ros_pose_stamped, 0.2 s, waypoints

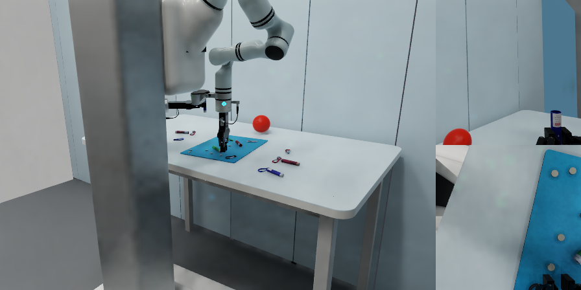R 189 -68 35, 0 0 -100, 94 33 0, 16. L 263 81 172, 62 -78 0, -78 -62 0, 12. Camera -765 -737 390, 78 57 -28, 59 -81 -1
right_pose: {position: {x: 0.1893, y: -0.0676, z: 0.0355}, orientation: {x: 0.579, y: 0.815, z: 0.000, w: 0.000}}
right_gripper: {position: 0.0155}
left_pose: {position: {x: 0.2630, y: 0.0814, z: 0.1721}, orientation: {x: 0.637, y: -0.306, z: 0.637, w: 0.307}}
left_gripper: {position: 0.0119}

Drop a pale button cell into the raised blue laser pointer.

right_pose: {position: {x: 0.1885, y: -0.0612, z: 0.0213}, orientation: {x: 0.579, y: 0.815, z: 0.000, w: -0.001}}
right_gripper: {position: 0.0146}
left_pose: {position: {x: 0.2631, y: 0.0814, z: 0.1724}, orientation: {x: 0.636, y: -0.306, z: 0.638, w: 0.308}}
left_gripper: {position: 0.0000}
